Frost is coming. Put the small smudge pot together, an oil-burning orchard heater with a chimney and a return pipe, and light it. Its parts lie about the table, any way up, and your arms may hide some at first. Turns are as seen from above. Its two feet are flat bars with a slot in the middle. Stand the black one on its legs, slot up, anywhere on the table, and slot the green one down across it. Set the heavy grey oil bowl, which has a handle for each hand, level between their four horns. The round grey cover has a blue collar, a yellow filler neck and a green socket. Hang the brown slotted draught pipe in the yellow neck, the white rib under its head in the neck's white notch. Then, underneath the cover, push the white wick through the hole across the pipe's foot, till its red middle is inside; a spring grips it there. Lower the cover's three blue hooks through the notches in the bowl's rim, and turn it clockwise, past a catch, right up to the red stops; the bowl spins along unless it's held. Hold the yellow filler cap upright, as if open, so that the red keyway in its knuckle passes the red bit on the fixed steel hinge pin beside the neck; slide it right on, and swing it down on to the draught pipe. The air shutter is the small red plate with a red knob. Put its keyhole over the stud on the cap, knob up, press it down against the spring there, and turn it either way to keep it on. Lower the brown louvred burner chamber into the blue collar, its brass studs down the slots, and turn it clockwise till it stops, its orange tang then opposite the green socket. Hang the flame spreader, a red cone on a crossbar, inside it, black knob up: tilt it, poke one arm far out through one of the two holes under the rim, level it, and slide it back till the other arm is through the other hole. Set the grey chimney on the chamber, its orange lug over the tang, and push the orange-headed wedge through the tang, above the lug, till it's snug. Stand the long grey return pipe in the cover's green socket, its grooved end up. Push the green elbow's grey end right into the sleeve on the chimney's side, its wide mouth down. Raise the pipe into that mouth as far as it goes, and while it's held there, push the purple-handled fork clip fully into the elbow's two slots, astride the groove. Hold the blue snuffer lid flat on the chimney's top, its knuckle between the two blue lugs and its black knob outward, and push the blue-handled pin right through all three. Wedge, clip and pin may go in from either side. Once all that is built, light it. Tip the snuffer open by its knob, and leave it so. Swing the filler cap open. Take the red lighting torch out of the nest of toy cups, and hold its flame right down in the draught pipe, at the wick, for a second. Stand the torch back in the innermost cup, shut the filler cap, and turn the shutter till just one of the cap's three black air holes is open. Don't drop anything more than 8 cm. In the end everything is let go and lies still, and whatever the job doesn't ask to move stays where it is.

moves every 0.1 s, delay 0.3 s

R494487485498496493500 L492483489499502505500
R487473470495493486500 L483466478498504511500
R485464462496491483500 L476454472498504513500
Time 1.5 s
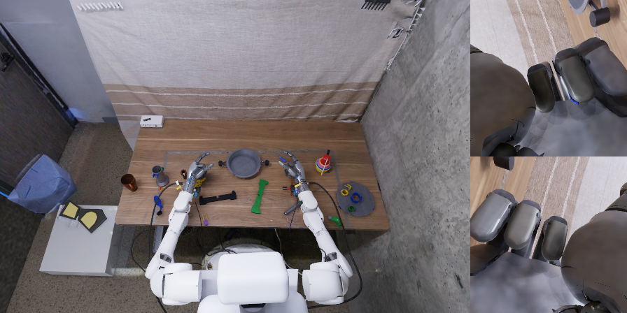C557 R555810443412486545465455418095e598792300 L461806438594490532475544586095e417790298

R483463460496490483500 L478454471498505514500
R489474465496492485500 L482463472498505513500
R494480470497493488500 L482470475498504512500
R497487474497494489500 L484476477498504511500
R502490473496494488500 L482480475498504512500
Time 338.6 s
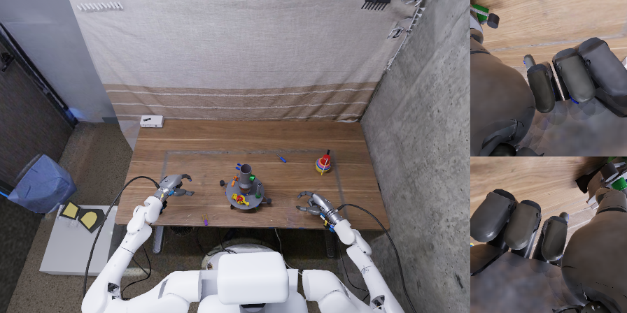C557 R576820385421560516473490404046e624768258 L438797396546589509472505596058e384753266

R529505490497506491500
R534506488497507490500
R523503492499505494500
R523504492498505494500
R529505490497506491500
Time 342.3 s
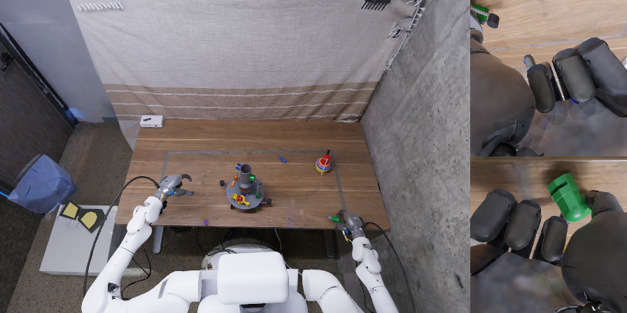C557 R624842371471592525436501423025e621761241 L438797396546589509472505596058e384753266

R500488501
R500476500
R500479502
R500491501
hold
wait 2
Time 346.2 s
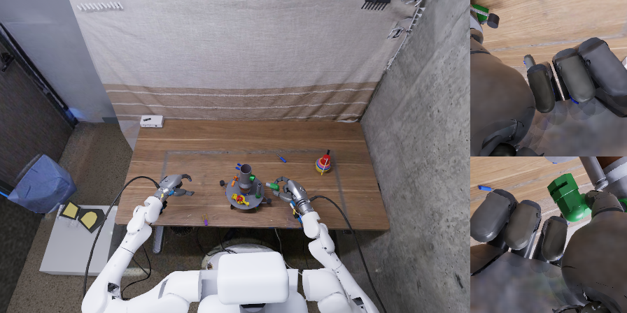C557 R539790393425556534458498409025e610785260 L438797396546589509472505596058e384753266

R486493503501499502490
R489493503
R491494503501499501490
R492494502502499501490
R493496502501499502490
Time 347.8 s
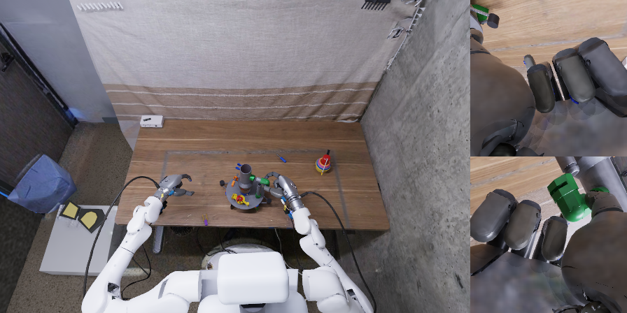C557 R528784397421551534460500408025e606790268 L438797396546589509472505596058e384753266

R495500502
R495500502
R494500503
R496500502
R498500501
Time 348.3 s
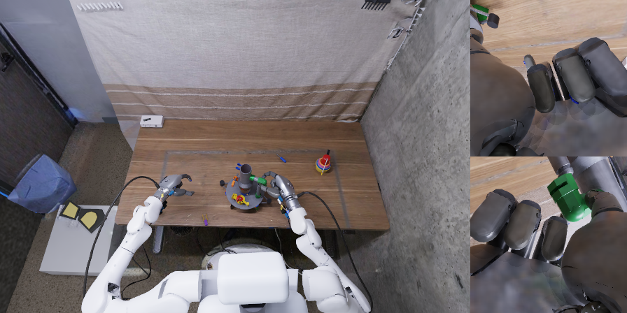C557 R525784397421550535460500408025e605791270 L438797396546589509472505596058e384753266

hold
hold
R497500502
R494500503
R495500502
R495500502
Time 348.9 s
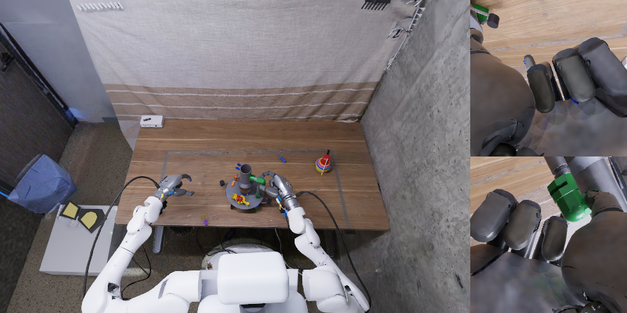C557 R524784398421550535460500408025e604791272 L438797396546589509472505596058e384753266

R494500503
R496500502
R496500501
R496500502
R496500501
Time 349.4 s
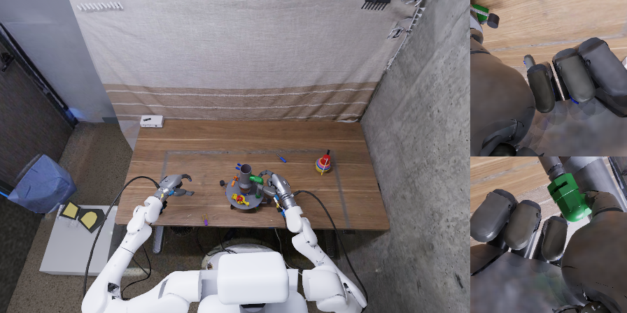C557 R521784399421550535460500408025e603792274 L438797396546589509472505596058e384753266

R498501500
hold
hold
hold
hold
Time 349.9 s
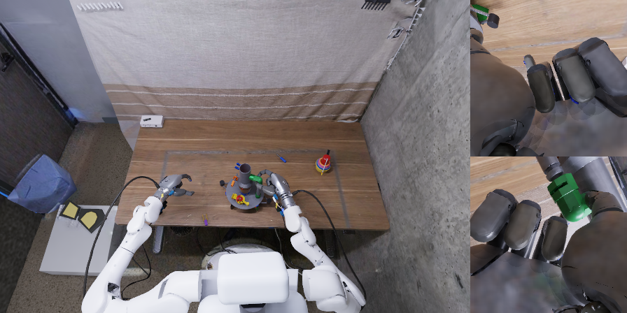C557 R520784400421550536459501409025e602793275 L438797396546589509472505596058e384753266

R499501500500500500524 L502506495503506505494
R499501500500500500524 L505512490505512510494
R499501500500500500517 L506516486506513511492
L505517486506513511494e501501497
R511492496 L505518486506513511495
R522486491 L505517487506513510500
R533490492499500495509 L506516487506513510500
R539498496497499492509 L505516487505513510500
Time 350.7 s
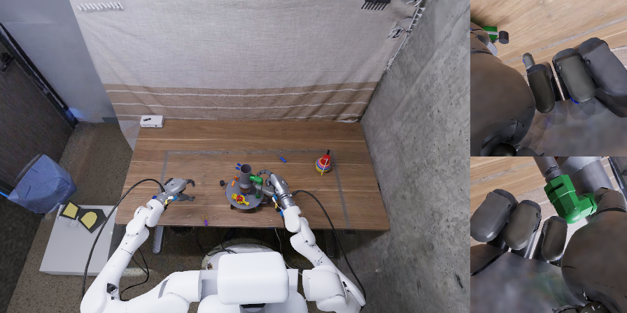C557 R520784399421550535460500409042e603792275 L440803391531594511492491599047e384752265

R530499499498499493505 L504511490503509506500e502506499
R530503503498499492508 L503510492503507506493e503509498
R532511504496498490508 L504509493505508507493
R534512506496498489500 L505508493505509506500
R534511505495498489500 L505510492504509507500
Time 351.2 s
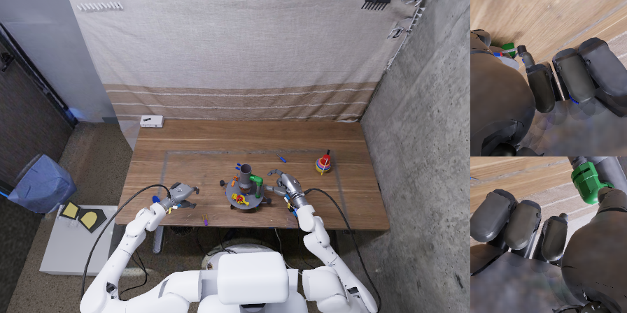C557 R533782397424557531462500407052e611786270 L443810386518597514515483597042e384751265

R536511505495498488500 L504512490504510508500e501504500
R534510505496498489500 L505510490504509507500e502507499
R534511505496498490500 L505508493505508506500
R535513505495497489500e511486506 L505508492505510507500
R533511505495498489500 L506509491504509507500
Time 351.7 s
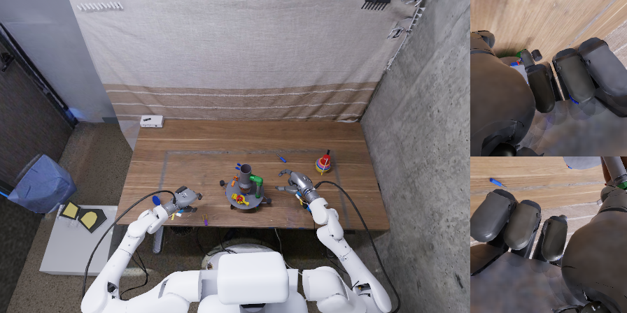C557 R548789398435573521467498406057e619778272 L445815381507598520533478592037e384752266

R534510506496498489500 L505510491504509507500e502505500
R535511506495497489500 L506511490505510508500e502507499
R533511506495498490500 L506508492505509506500
R519504505498499494500 L508508491505511507500
R506500502 L507513488506513510500
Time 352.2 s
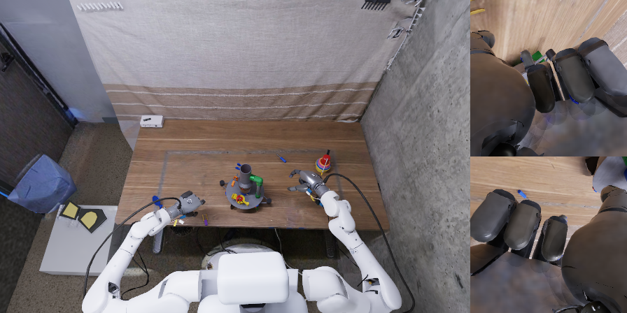C557 R564795400449585511472495404057e625770275 L447820377498596528551477583037e384753266

R502499501 L508514486507514511500e501503500
L509514485506514511500e502505498
L510514486506514510500
L510512487507514510500
L509514486507514510500
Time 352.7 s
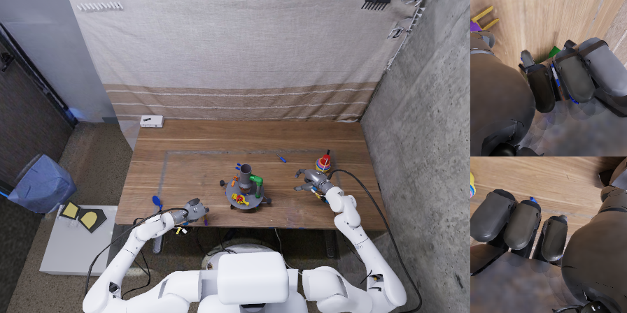C557 R570797402455589507474494404057e627767277 L449826372488591540571480568037e384754266

L509515484506514510500
L508514485505513510500e502504498
L508512487505511508500e503508497
L508508491504508505500
L506503494502505503500
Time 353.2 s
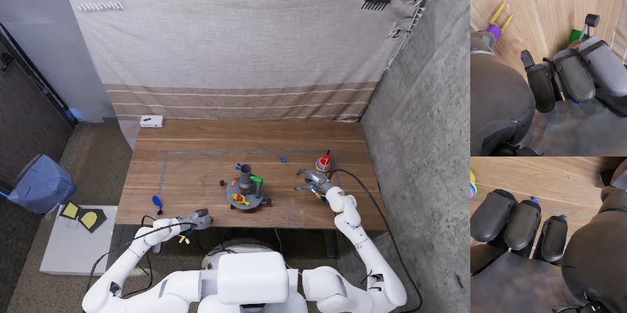C557 R570797402455589507474495404057e628766277 L453833366482582554588489546037e384753267

L504504494501504503500
L503505495502505504500e503506497
L504506494502505504500e503508496
L505504495503505503500
L504504495503506503500
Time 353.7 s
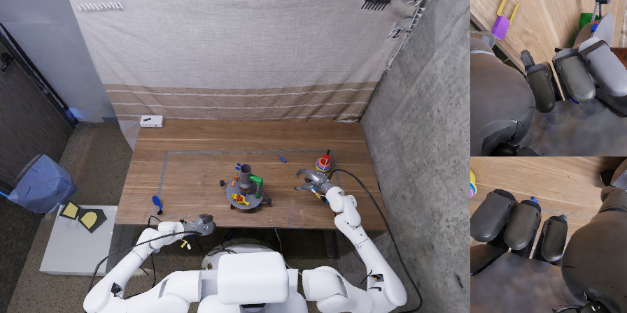C557 R570797402455589507474495404057e628766277 L455837362482578560594495535037e384754266

L504505494501504503500
L503503496e502504498
Le502505497
L501499501
hold
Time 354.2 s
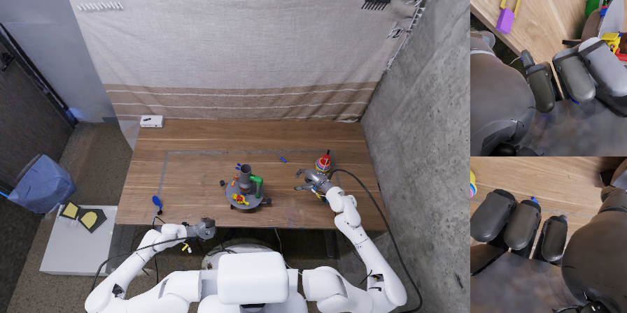C557 R570797402455589507474495404057e628766277 L456839360482574564596500528037e385756266

hold
L499506508501502500496
L497513515
L495511511
L497509510500501500500
L497510511
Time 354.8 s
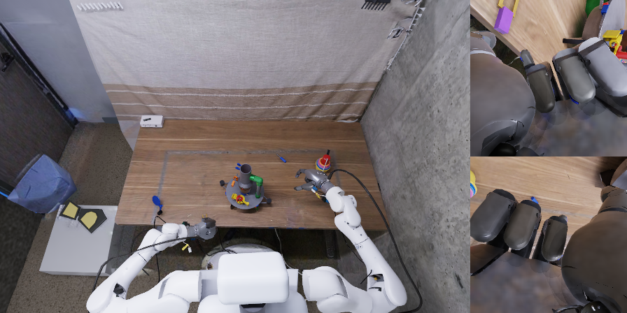C557 R570797402455589507474495404057e628766277 L456841361483574565597500526034e386758267

L496508509e505511505
L498506507500500500494e505511503
L500507506500500499494
L499505505
L499503502499500500474
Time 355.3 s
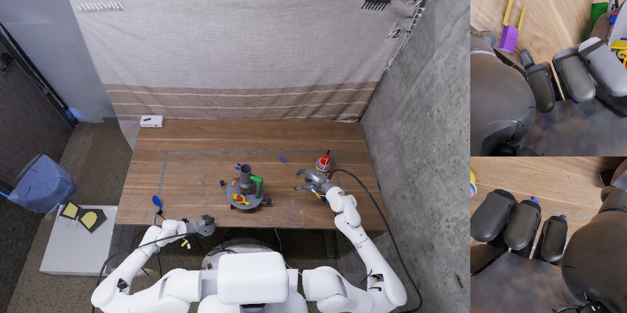C557 R570797402455589507474495404057e628766277 L455845366484574565597500524031e387761271

L500501501500500500474
L500501500500500500493
L500501499500500500493
L500501499499500500493
L499493499
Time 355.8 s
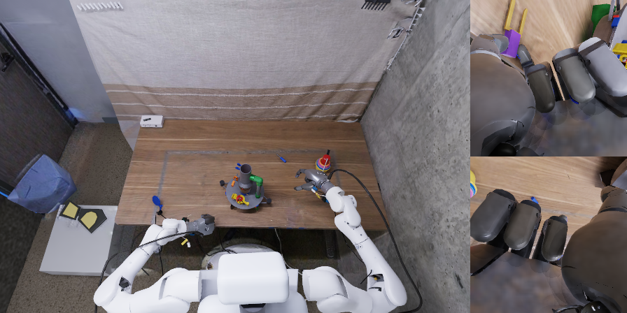C557 R570797402455589507474495404057e628766277 L454847368484574566597499524010e387763272

L500485500
L499488502
L499495501
hold
hold
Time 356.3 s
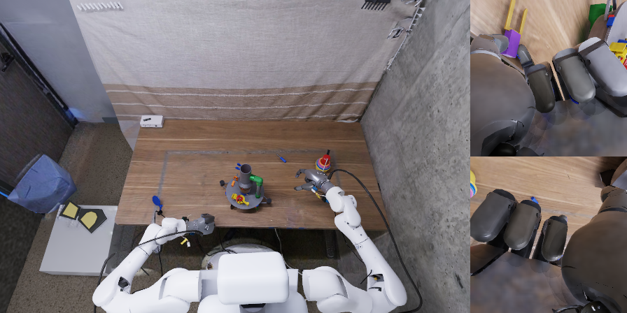C557 R570797402455589507474495404057e628766277 L455844367484574565597499524010e387762272

hold
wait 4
R490503498502501505491 L506487501501502500493
R481506497505502511491 L513473503501504500493
R476510494505502513500 L515467505502505500493
R476510494504502512495 L514465508503504500493
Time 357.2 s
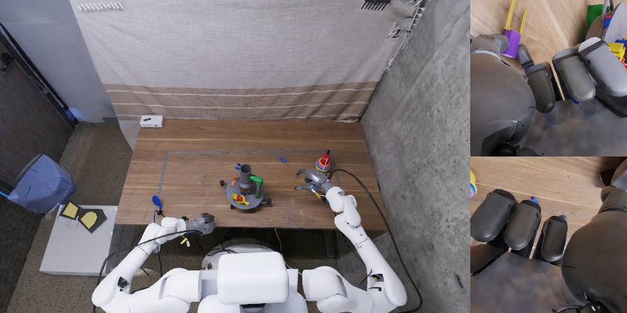C557 R570797402454589508473495404056e627767277 L455842367484574565597500524010e386761272

R475509494504501512495 L515465507502504500493
R475509494504501512500 L515466507502505500493
R476510495504502512500 L516466508503506500493e502504515
R476511495504502513500 L518466509503506500493e504507517
R477511494504502513500 L520466509503505499493
